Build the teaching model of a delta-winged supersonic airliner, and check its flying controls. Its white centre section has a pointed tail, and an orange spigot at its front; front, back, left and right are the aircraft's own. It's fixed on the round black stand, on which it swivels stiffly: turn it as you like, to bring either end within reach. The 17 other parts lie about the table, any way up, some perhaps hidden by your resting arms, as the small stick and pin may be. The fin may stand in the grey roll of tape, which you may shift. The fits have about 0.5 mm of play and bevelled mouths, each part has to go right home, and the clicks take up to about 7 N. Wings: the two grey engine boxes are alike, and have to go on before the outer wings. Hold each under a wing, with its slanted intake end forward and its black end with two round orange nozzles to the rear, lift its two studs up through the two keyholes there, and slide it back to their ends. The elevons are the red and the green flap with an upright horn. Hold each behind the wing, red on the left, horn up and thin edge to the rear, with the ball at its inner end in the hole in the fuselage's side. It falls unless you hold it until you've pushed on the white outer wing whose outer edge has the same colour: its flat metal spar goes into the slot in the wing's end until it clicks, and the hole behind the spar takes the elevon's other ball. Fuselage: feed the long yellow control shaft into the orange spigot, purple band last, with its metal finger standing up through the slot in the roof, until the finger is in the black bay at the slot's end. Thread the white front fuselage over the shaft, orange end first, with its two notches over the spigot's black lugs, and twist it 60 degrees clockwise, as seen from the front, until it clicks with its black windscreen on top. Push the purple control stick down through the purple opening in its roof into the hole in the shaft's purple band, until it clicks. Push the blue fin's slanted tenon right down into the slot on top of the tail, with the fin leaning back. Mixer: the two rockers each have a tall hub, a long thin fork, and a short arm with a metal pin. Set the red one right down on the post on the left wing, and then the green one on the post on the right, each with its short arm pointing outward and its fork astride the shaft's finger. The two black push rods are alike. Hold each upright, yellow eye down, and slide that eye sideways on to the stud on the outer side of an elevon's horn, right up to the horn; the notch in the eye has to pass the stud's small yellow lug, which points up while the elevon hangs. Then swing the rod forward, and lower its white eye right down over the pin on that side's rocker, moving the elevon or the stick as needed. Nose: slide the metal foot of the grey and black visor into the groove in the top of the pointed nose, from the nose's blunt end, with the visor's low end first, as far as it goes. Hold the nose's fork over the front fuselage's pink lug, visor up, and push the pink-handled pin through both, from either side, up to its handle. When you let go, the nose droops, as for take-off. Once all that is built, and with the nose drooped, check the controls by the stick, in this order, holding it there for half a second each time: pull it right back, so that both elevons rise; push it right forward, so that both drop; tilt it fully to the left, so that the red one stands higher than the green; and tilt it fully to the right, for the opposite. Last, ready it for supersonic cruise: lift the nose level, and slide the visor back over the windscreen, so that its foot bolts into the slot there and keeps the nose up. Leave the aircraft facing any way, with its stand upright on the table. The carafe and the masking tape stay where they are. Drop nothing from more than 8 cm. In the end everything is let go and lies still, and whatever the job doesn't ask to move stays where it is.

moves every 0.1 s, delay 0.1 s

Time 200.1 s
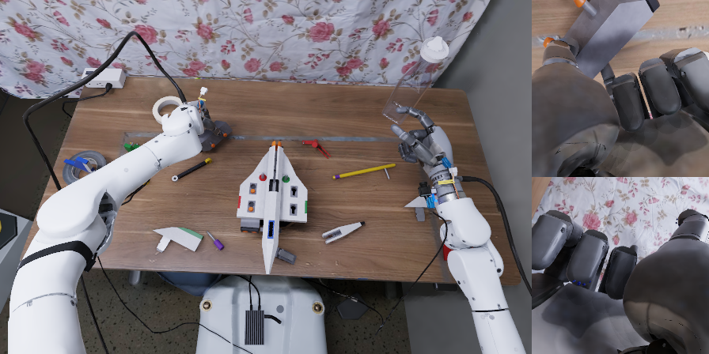C565 R579655357412490547457472414061e609665209 L461712395531595490447526581033e420630285

L506477505506501490490e481499491
L502496500501501497490
L502502498
L499502499
hold
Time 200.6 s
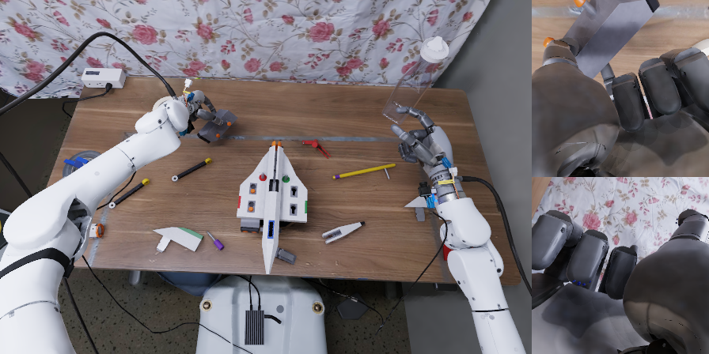C565 R579655357412490547457472414061e609665209 L462705397539592494451527583033e411630282

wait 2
L506502498501500498490e499503498
L521505493502503493490e497511495
L542508486503506485490e494520489
L557505479504507477490e491529483
L560496474506506472490e488535476
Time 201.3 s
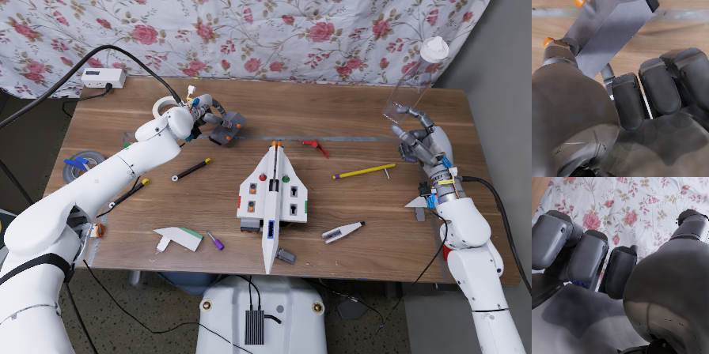C565 R579655357412490547457472414061e609665209 L477706393556583495462531587033e409636277

L555482472508504468490e486537470
L542468473510501466490e485537466
L524457475511497466490e484534463
L505451478510493468490e485530462
L490451481509492471490e486524463
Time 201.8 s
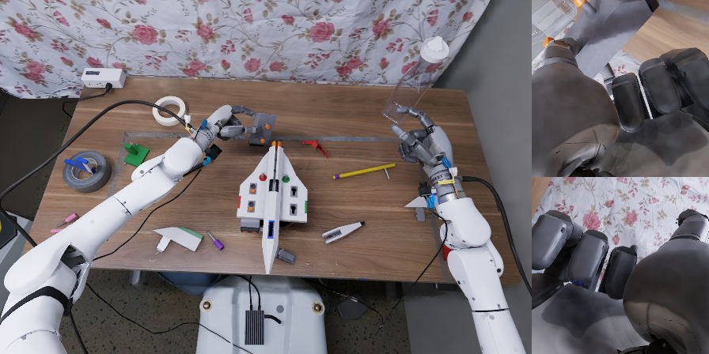C565 R579655357412490547457472414061e609665209 L494687381592539507480531593033e402651264

L481455485508492475490e489519468
L478466488506492481490e491513475
L484481492504495489490e494508483
L494493495502498496490e498504493
L498498498
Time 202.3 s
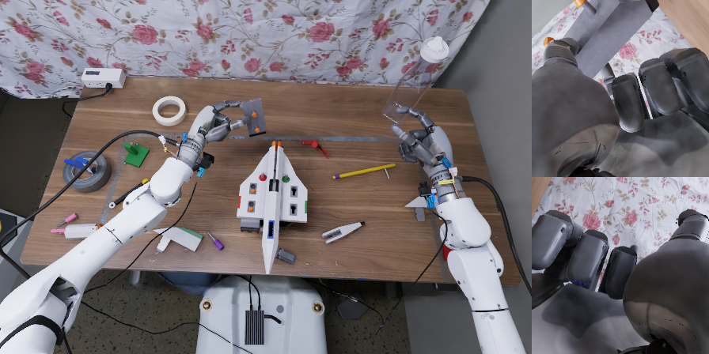C565 R579655357412490547457472414061e609665209 L487673377598511519479528594033e398657253

hold
hold
hold
hold
hold
hold
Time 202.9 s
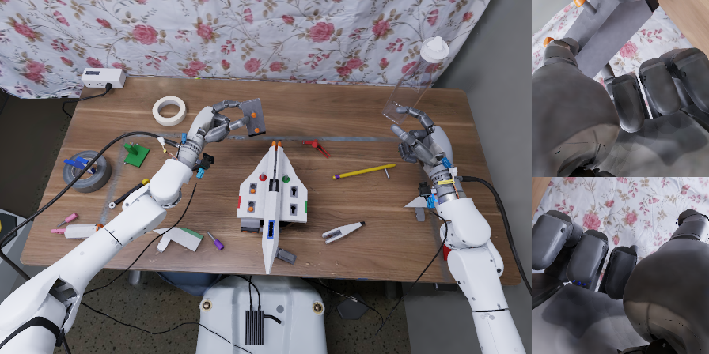C565 R579655357412490547457472414061e609665209 L486672376598511519479528594033e398658251

L503498496499502499490e500501498
L510492485499505495490e500506492
L518482471498509491490e500511483
L523473456498512487490e499516474
L520463445498515485490e498518466
L513457436499516485490e497518460
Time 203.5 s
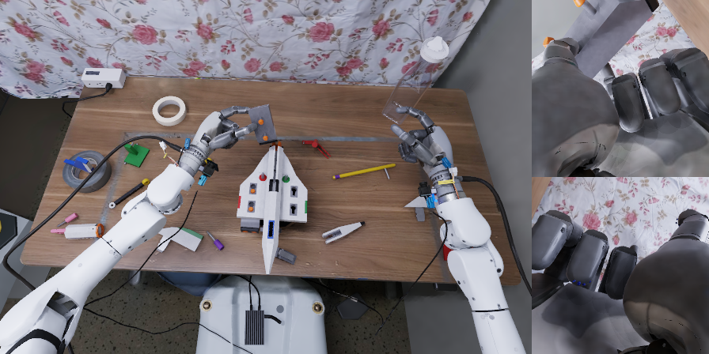C565 R579655357412490547457472414061e609665209 L495661360600495501500532595033e397662243

L504452432501515486490e496515455
L497452431503515488490e496512454
L492457434504514490490e496508456
L490464442504511493490e496505461
L491474453503508496490e497502468
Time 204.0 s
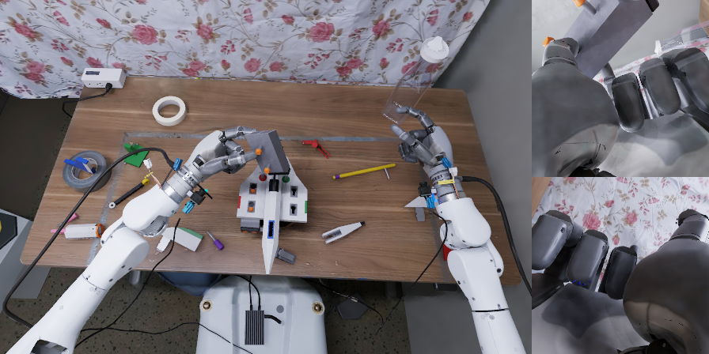C565 R579655357412490547457472414061e609665209 L495639327594477475531525592033e395668225

L494485470501505498490e498501479
L497495488e499500490
L499500497
hold
hold
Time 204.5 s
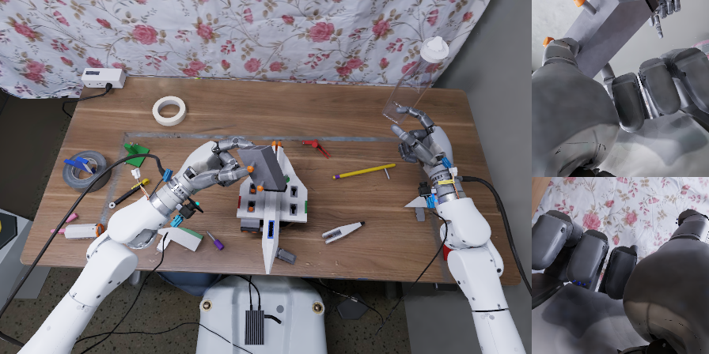C565 R579655357412490547457472414061e608665209 L493635320592476470535523591033e394668218

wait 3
R494500496498497503507
R487501491496495507507
R477502484494491511500
R470504479492488514500
R462505473489484518500
R457505469486481521500
